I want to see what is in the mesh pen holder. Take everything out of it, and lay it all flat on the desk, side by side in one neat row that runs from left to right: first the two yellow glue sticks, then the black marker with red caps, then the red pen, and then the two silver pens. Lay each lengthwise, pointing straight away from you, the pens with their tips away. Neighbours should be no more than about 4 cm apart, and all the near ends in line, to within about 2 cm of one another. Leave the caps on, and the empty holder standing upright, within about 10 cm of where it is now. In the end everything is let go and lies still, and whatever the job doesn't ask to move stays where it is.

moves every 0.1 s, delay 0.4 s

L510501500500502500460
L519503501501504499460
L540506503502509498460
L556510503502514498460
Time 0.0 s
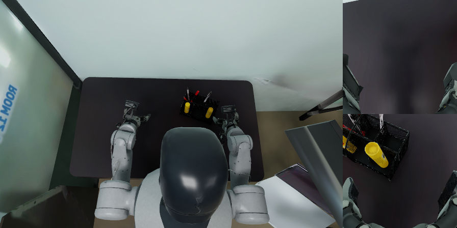C569 R574785354491558581599497513121e580775231 L452777355515558580598500482121e436771236

L566510503502519497466
L566510503502522496481
L565510503503524495494
L563510503504524496500
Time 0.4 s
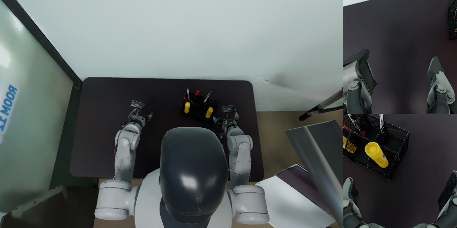C569 R574785354491558581599497513121e580775231 L463779356524556579596499472069e437771237

L562510504503524496500
L563510504503525496500
L562510505504524496500
L563510505503523496500
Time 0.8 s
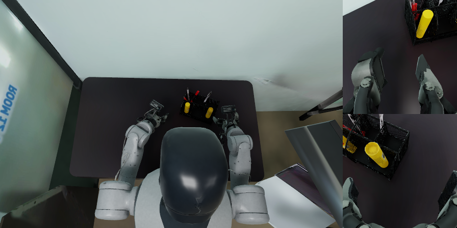C569 R574785354491558581599497513121e580775231 L490783357552550569582495443043e438771244

L565511506503521496500
L565510507503520496500
L557511506502516498500
L548511507501511499500e515480541
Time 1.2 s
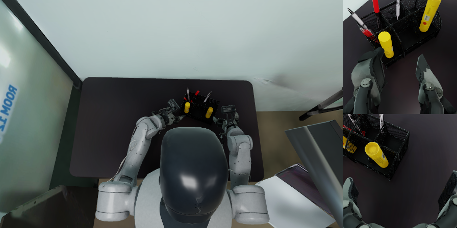C569 R574785354491558581599497513121e580775231 L518789359578543545552494415043e441769260

L533508505501506500500e508484529
L519507505501503501500
L509503503
L504501501
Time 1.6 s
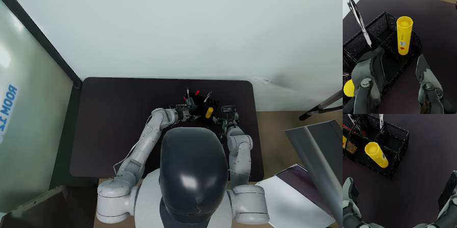C569 R574785354491558581599497513121e580775231 L539792361588537529533495406043e448765274

hold
hold
hold
hold
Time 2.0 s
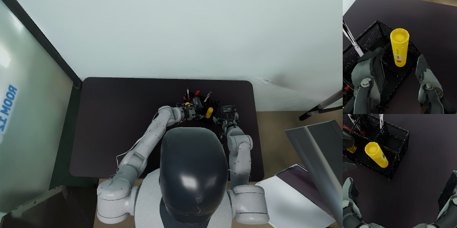C569 R574785354491558581599497513121e580775231 L547795362589537525529495404043e451761281

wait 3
L507501502
L514503504
L522506506
L525509508
L520507506
L513504503
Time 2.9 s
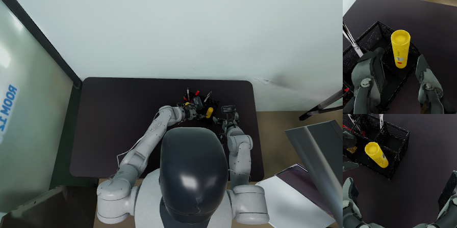C569 R574785354491558581599497513121e580775231 L548795363589537525529496404043e453760282

L504502502500500501482e498495506
L499500500500500500482e493498504
L497501500500500501489
L498501500500500500493
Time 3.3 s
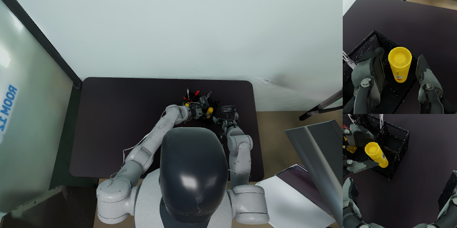C569 R574785354491558581599497513121e580775231 L557798366589537525529496404043e459756287

L499501499500500500493
L499501500500500500493
hold
L499492500500500500468
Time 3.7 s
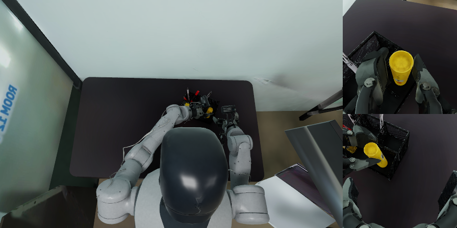C569 R574785354491558581599497513121e580775231 L558798366589537525529496404032e459755288

L498483501
L498465504
L497454505
L490455500497497501490
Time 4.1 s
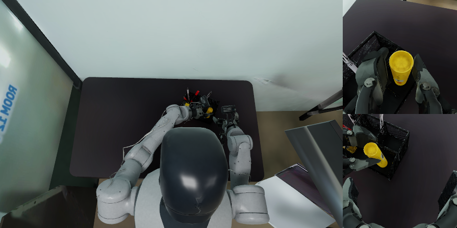C569 R574785354491558581599497513121e580775231 L557797366589538525529496404032e458755288

L482463494495495503490
L464478485491492506490e480514483
L450490479487490509490e475516479
L445501475485488511490
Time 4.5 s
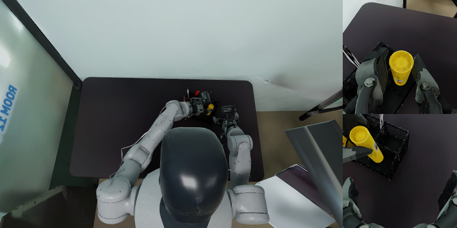C569 R574785354491558581599497513121e580775231 L556782366588540526530495405032e455757286

L448505475484487512490
L450510476483487512490
L451511477483486513490
L452514478483486514490
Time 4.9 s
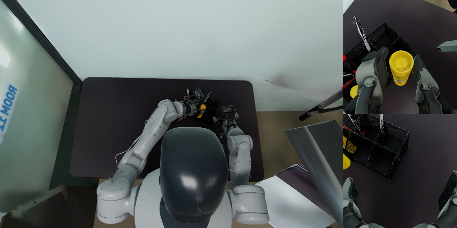C569 R574785354491558581599497513121e580775231 L540776360579554529543485411032e450761281

L454515479483486514490e464490509
L454517480482485514490e437472526
L451519481483487516490
L451520482483488517490
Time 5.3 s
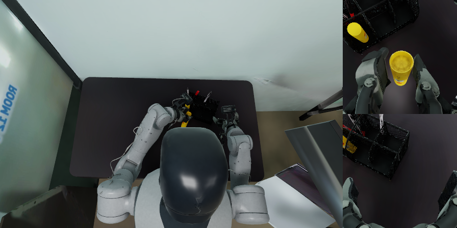C569 R574785354491558581599497513121e580775231 L520780349560575527564475427032e442763277

L453521481482487516490e457453525
L452524482483486516490
L452526483483486516490
L454529480482487515490e482469512
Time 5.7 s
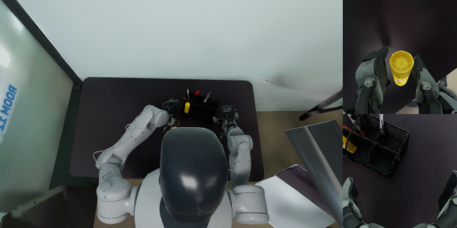C569 R574785354491558581599497513121e580775231 L502786340539591514583472452032e423754284

L453530482483487515490
L454535482485488514490
L456538481485489512490
L465537483488491509490
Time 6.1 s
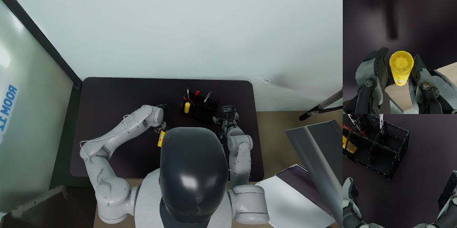C569 R574785354491558581599497513121e580775231 L485796331517598494596482477032e411739291

L473533488492493507490
L484524490495496503490e500498501
L491517492497499501490e498494503
L494507498
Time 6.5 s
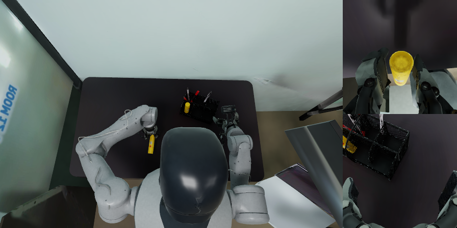C569 R574785354491558581599497513121e580775231 L466811324500597474600499497032e408734293

L497501500
hold
hold
hold
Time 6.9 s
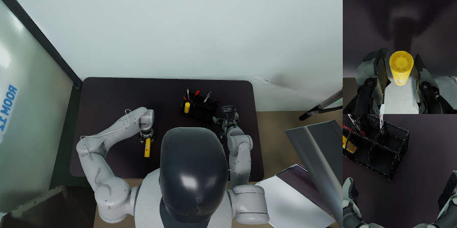C569 R574785354491558581599497513121e580775231 L462818322498595469600502500032e408734293

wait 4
L501504501
L501508501
L501513501500498500490
L500517501e505499504
L500514500e504496506
L498508501
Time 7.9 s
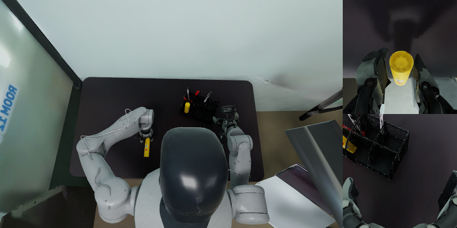C569 R574785354491558581599497513121e580775231 L461819322498595470600502500032e409733294

L500504501500499500514
L500503501500499500507
L500502500e501495504
Le500495504
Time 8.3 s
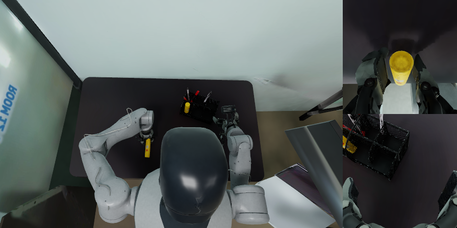C569 R574785354491558581599497513121e580775231 L462824322499595469600502502032e410734295

hold
hold
hold
L500492500
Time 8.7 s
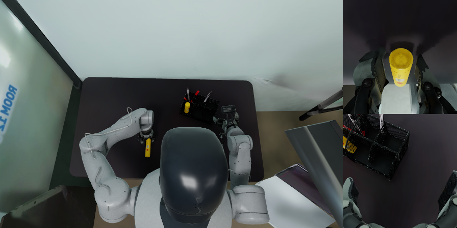C569 R574785354491558581599497513121e580775231 L462825323500595469600501503039e411733295

L500484500
L507474506505501500500
L514468511509501499500
L529468520518503497500e494484504
L538472528525504497500e498491503
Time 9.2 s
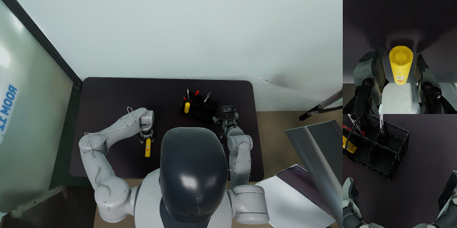C569 R574785354491558581599497513121e580775231 L462823322499595469600502503039e410731296

L542477526526505497500
L542481525527505496500
L541485522528505495500
L540487521529503496500e523575458
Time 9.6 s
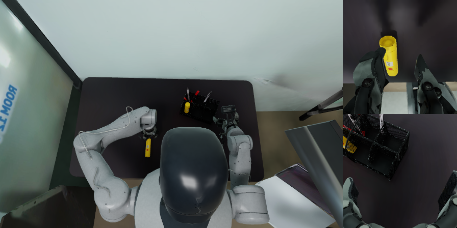C569 R574785354491558581599497513121e580775231 L469812329500599488600500501039e407727296

L544488524532501494500e527569458
L547487526534502493500e529556461
L545491522530503494500e529542468
L541494522527503495500
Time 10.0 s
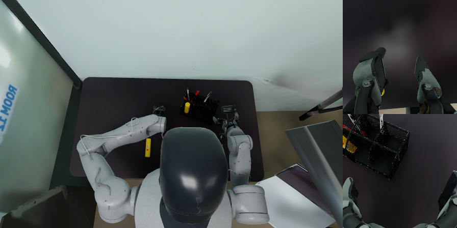C569 R574785354491558581599497513121e580775231 L484805339506597525600497491039e410736292

L541496525525503496500
L541497527524503497500
L536501526518503497500e542522479
L529504524513502498500e542518481
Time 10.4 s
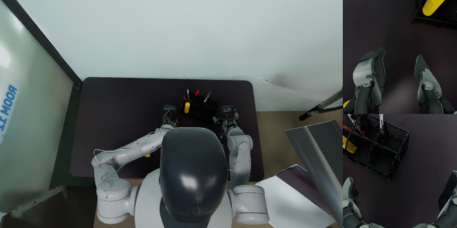C569 R574785354491558581599497513121e580775231 L502801351515573567599494484039e422756279

L515507518506499499500
L508508513
L503503507
L500500503e505502497
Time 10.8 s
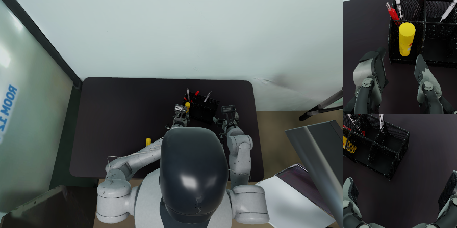C569 R574785354491558581599497513121e580775231 L518799364523546586597496477039e435764273

Le503502496
L499502499
hold
hold
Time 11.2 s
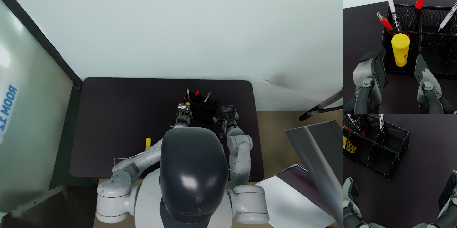C569 R574785354491558581599497513121e580775231 L522801368522543587597496477039e442766272

L501505506500500499506
L502508512500500499506
L503512519
L505512524
L504509519e519497505
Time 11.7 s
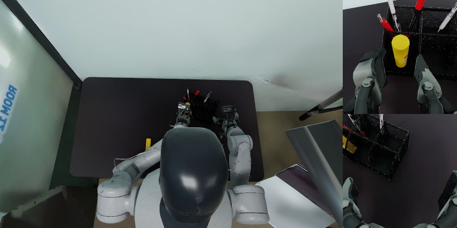C569 R574785354491558581599497513121e580775231 L522801369523543587597496477040e443766272

L502505513e514499502
L500502505500499500480
L498500500500499500480
L499499499500499500488
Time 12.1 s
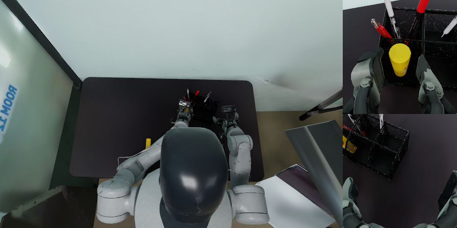C569 R574785354491558581599497513121e580775231 L524806376523543587597496477044e448765274

L499500500500500500493
L499501500500500500493
L499500500500500500494
L499491500500500500469
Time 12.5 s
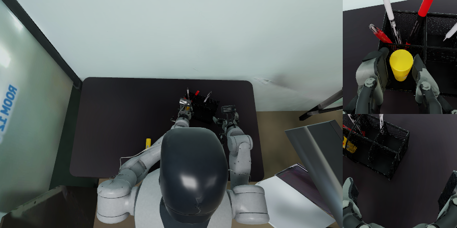C569 R574785354491558581599497513121e580775231 L524806378522543587597495477032e451765274

L499483500
L500462501
L501446501
L500443501501500500490
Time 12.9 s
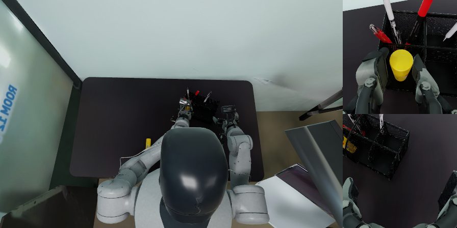C569 R574785354491558581599497513121e580775231 L524806377522544587597495477031e450765275

L498451499499500500490e497495508
L483468489493500501490e489499500
L469481479488498500490
L456497472483497502490
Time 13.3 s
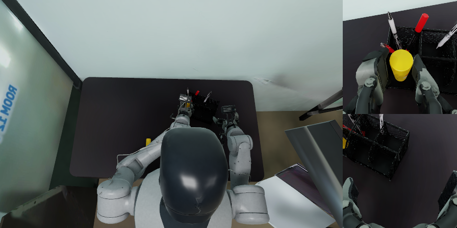C569 R574785354491558581599497513121e580775231 L524789377522545587597495478031e446763277

L452506468480497503490
L452511469477497503490e476497497
L455513470475497503490e480495500
L457516471474497503490
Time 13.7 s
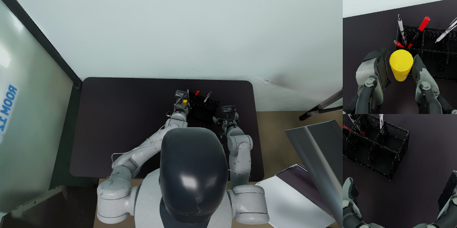C569 R574785354491558581599497513121e580775231 L515781370520557580598494480031e441762279

L456517473474497504490
L454517476475497506490
L452518478475497507490
L455521476474497506490
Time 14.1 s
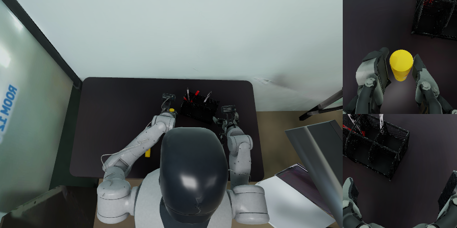C569 R574785354491558581599497513121e580775231 L495787353514586549599492486031e427756282

L455523476475496506490
L456526475475496505490
L457528474475497505490
L456532474477497505490
